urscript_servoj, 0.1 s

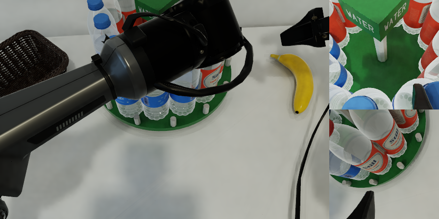R joints -13 84 -69 43 67 -46, 349 -225 251, 43 52 -73, 43 -83 -34, 100. L joints -61 107 -100 41 68 -65, 350 -20 255, 70 0 -72, -2 -100 -2, 29. Camera -8 10 587, 54 3 -84, -1 -100 -4
servoj([-0.2197, 1.4610, -1.2076, 0.7425, 1.1707, -0.7986]) # right
rq_move(0) # right
servoj([-1.0661, 1.8684, -1.7535, 0.7175, 1.1941, -1.1418]) # left
rq_move(180) # left

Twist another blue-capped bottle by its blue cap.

servoj([-1.0113, 1.7947, -1.7436, 0.6399, 1.0556, -0.9066]) # left
rq_move(209) # left
